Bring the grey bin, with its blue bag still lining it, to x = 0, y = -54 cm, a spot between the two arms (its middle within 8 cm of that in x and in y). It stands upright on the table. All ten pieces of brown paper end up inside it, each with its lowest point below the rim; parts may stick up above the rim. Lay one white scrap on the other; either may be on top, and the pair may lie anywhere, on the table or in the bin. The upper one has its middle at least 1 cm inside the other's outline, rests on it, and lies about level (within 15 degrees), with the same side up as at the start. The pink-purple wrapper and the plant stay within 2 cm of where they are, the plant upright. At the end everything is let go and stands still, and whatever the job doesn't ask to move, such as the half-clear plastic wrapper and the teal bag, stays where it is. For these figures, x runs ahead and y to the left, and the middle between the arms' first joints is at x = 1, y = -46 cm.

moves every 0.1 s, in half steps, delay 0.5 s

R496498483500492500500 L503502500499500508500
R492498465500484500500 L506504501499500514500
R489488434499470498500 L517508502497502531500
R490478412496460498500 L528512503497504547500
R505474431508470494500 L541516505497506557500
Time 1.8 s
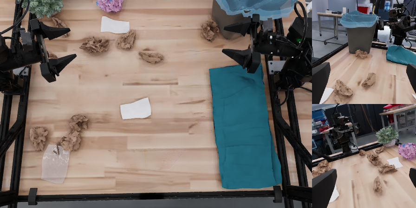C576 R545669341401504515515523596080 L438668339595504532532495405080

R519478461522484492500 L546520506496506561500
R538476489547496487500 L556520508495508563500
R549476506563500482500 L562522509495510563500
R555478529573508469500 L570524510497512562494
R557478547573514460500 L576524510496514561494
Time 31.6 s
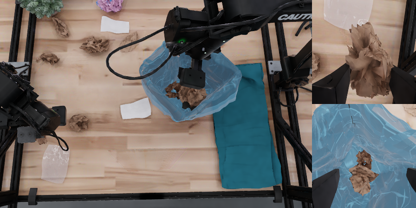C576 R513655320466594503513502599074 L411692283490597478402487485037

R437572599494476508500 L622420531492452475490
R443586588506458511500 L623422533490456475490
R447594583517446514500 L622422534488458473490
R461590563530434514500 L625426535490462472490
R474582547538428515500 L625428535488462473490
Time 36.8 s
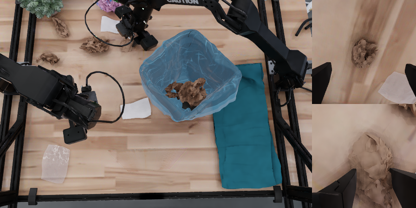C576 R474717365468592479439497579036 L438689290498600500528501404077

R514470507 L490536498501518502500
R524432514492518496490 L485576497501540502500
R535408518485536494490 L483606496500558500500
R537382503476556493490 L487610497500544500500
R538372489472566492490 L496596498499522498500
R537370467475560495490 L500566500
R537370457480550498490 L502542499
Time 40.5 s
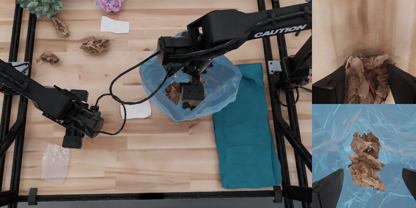C576 R518671315483599499501501600064 L435715290497600501494501400036

R618474511499492514500 L586392522493494467490
R615496511496496511500 L592396523496494467490
R604504510495496509500 L594396526496494467490
R570506507498498507500 L597400526499494467490
R545506504499498506500 L597402526499494467490
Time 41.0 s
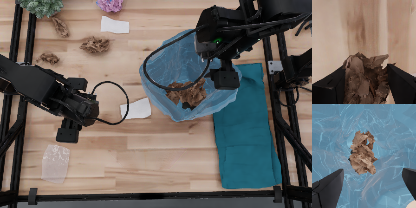C576 R534652317465593498491499600064 L446688291515599495492497400036

R520502502 L601410528500494469490
R507502502 L607414529500496469490
L616430534501496470490
L623444536503496472490
L627476535504498476490
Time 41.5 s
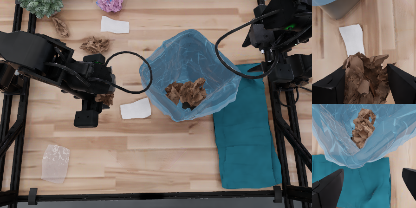C576 R556652319458590494488501599064 L470663297543590494496495400036

L627498535505498481490
L625534532505500488490
L620556526504500492490
L603568521502500493490
L588568515502500493490
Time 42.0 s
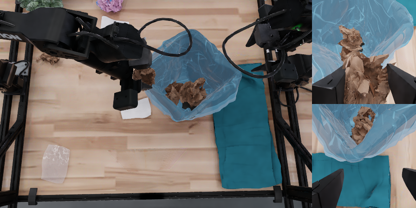C576 R557652319457590494488501599064 L500648306564577497499497400036

L559548511
L536530506
L515512503499500498534
L506502501499500498534
L500502500500500500530
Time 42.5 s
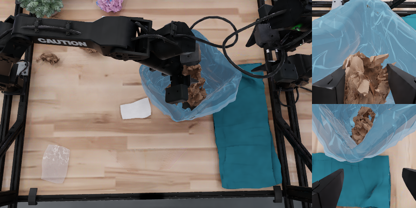C576 R557652319457590494488501599064 L527662312570571499499500400036

L500500500502500499510
hold
hold
hold
hold
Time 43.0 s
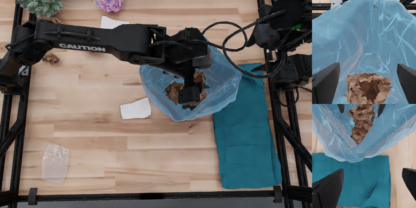C576 R557652319457590494488501599064 L532666313571570499499500400068

hold
L486486501503504503500
L474472503505510503500
L436452511509516508500
L405440517512520511500
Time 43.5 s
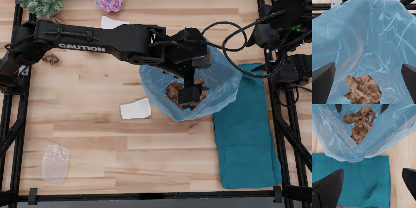C576 R557652319457590494488501599064 L532666313571570499498500400069

L378446528510518515500
L366460533505516519500
L360488538502512522500
L358502539503510523500
L361530539507510528500
L363546541511512529500
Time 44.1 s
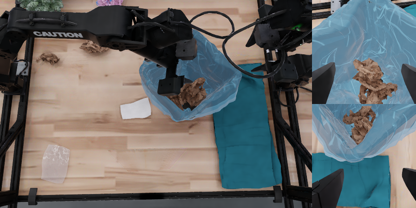C576 R557652319457590494488501599064 L514654316566575496485507401069

L367560540513514528500
L368564539513514528500
L368566539511514529500
L368566539510512531500
L370566537509510529500
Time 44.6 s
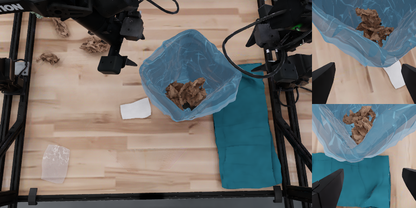C576 R557652319457590494488501599064 L479655326548588494474507404069

L370568537509508529500
L369568536506502529500
L369566536503498526500
L376560532500494526500
L386556529501492523500
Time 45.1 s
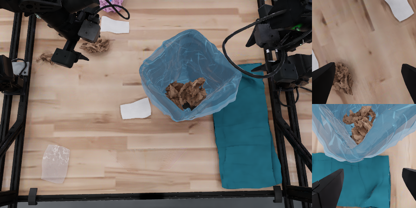C576 R557652319457590494488501599064 L446670336524597497461507408069

L420540519500492516500
L451526512500492510500
L480510504
L493504501
hold
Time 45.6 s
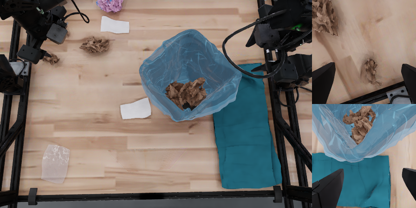C576 R557652319457590494488501599064 L414685344503600500462501407069

hold
hold
L493518501498496501500
L486536501498490501500
L480578504498478501500
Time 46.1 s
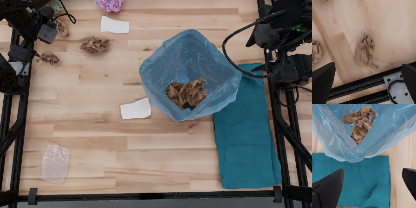C576 R557652319457590494488501599064 L408688346499600500465500406069

L475610505499468498500
L484612503499476498500
L494598499502490499500
L500564500
L500540500
L500516500498500501460
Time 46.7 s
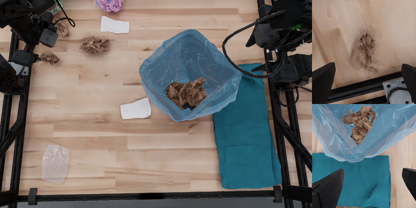C576 R557652319457590494488501599064 L404702347498600499478499402069

L498506501498500501460
L500500500500500500460
L500500500500500500463
L500500500500500500470
L498500501500500500470
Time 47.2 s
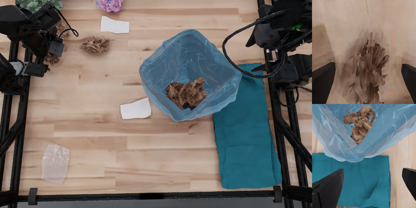C576 R557652319457590494488501599064 L403717346499600500482499402063

L500500500500500500470
hold
L500484500
L500470500
L504440499500498503490
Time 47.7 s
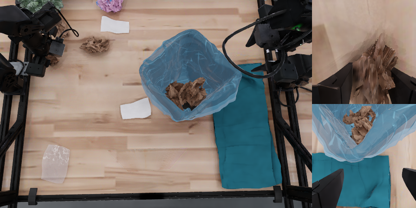C576 R557652319457590494488501599064 L403717346499600499483499402031

L509416495498496507490
L545408489498504504490
L577414480500514500490
L605420473504518492490
L612422469503518487490
L617424468503514482490
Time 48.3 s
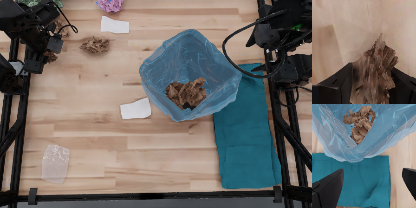C576 R557652319457590494488501599064 L405706346497600499484498401031

L617424468503510479490
L617424466504506476490
L617424466504504476490
L617426466501502473490
L617426466501500470490
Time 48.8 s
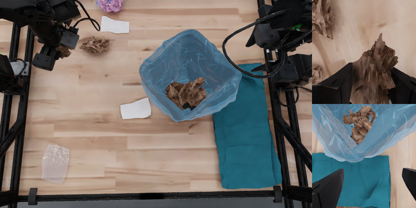C576 R557652319457590494488501599064 L429686340503600501470502405031

L617424466500496469490
L616424464499494467490
L617426466495494465490
L618428464493494464490
L622434462493492464490
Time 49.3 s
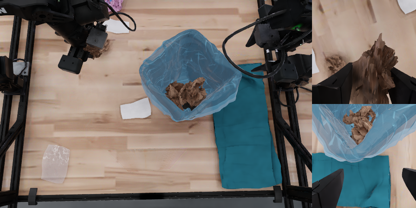C576 R557652319457590494488501599064 L458668332525597503469510405031

L625440459491490464490
L624466462486488467490
L623488466484488472490
L619530472485488481490
L616558477486488486490
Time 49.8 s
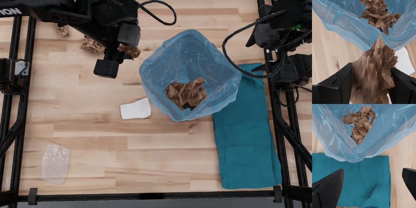C576 R557652319457590494488501599064 L485653323549587502477515404031

L601574484487488490490
L585574487488490492490
L556552493491494495490
L536536496493496495490
L516512497497498497529
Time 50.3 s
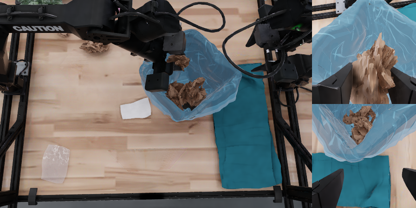C576 R557652319457590494488501599064 L519654314568573499491507401031

L506504501500500500529
L500500500500500500525
L500500500500500500507
hold
hold
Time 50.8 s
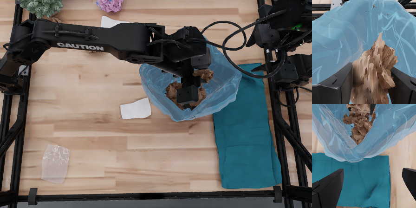C576 R557652319457590494488501599064 L532666313572570499498501400033

hold
hold
L488488502504502502500
L474472503507506502500
L440448521512508505500
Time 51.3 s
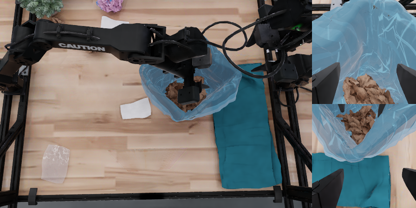C576 R557652319457590494488501599064 L532666313571570499498501400059

L414432537515510509500
L391444559504502515500
L381462570492494519500
L376494579484484524500
L374512580480478527500
L380540578486476530510
